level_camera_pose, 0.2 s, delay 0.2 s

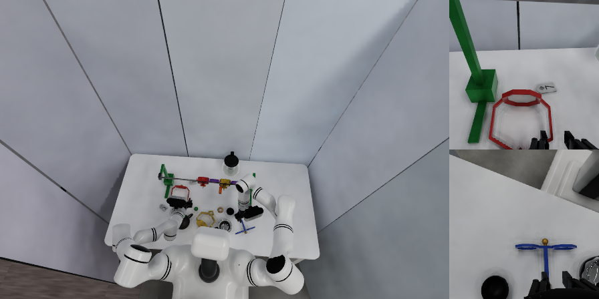R 134 1318 398, 5 98 -19, -93 -2 -36, 23. L -186 1359 522, 9 68 73, 99 0 -12, 24. Camera 1409, 2 84 54, 100 -3 0
R534830349505598481407498464023 L454840380509568573599500488024

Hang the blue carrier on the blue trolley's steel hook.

R534832348506598480406499466023
